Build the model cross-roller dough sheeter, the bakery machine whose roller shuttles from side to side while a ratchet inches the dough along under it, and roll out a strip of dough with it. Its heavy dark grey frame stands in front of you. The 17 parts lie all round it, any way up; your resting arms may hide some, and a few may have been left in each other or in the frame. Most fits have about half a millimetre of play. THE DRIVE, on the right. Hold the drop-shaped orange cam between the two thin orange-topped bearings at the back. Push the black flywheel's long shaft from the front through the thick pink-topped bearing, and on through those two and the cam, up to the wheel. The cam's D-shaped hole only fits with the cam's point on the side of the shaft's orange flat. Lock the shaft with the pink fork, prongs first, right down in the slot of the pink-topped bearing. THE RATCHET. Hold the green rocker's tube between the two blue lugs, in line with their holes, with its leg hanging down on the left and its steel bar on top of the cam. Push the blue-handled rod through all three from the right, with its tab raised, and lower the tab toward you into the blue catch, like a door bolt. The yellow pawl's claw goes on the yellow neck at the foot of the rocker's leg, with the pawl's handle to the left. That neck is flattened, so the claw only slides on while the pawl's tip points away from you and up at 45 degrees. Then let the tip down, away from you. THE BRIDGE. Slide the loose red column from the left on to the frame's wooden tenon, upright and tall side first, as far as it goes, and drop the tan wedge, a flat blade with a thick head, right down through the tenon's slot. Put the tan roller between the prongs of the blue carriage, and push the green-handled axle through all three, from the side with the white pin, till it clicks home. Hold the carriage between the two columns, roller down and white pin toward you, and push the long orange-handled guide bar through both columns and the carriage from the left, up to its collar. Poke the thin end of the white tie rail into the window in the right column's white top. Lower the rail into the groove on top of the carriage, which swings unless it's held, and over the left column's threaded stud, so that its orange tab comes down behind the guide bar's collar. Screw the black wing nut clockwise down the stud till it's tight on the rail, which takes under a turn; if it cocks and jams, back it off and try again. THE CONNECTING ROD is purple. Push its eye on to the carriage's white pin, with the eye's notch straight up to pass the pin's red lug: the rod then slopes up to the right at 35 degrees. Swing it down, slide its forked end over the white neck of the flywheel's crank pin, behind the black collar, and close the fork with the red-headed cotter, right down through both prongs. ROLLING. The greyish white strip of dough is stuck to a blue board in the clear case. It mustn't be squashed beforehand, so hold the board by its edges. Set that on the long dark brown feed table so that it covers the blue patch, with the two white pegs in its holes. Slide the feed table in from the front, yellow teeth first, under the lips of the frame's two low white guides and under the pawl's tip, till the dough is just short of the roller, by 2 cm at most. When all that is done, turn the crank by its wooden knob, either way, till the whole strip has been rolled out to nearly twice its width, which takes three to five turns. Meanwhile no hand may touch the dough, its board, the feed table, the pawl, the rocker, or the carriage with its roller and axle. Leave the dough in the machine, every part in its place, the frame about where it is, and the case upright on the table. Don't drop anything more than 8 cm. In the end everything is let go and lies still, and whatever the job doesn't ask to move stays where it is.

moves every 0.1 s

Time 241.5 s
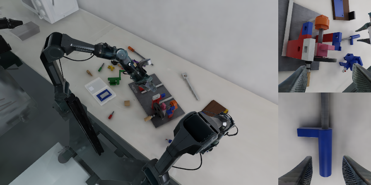C554 R586724326496600492568509573040 L520683383564572471547434441059

R498509498
R498510498
R498509498
R498506498
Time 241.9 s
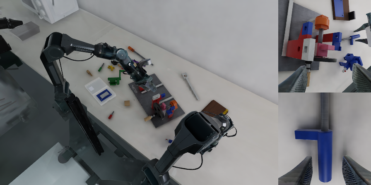C554 R586726326496600492568509573040 L520683383564572471547434441059

R498504498
R498503498
R498503498
R499502499
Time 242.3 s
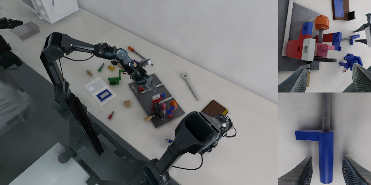C554 R585727325496600492568509573040 L520683383564572471547434441059

hold
hold
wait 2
R500500499500501501460
R500500500500501500460
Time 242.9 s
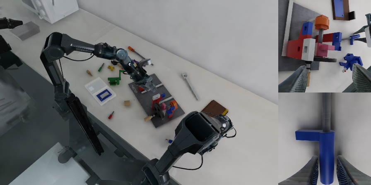C554 R585727325495600492569509572021 L520683383564572471547434441059

R500500500500500500475
R499500501500500500484
R499499501500500500484
R500500501500500500484
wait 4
R500489500 L495489509500499497471
